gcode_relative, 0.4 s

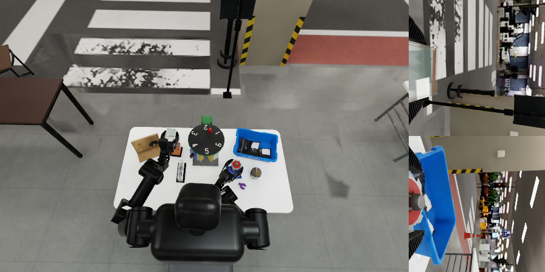R 468 -244 142, 78 -63 0, -63 -78 -1, 72. L 609 197 290, 98 -9 -18, -9 -100 1, 62. Camera -106 -16 1473, 51 0 -86, 2 -100 1

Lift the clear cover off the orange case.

T1 G91 G1 X0.5 Y-0.1 Z1.2 A0.0 B0.0 C0.0 S59.9
T2 G91 G1 X-39.1 Y18.8 Z-23.2 A0.3 B0.0 C1.5 S54.9
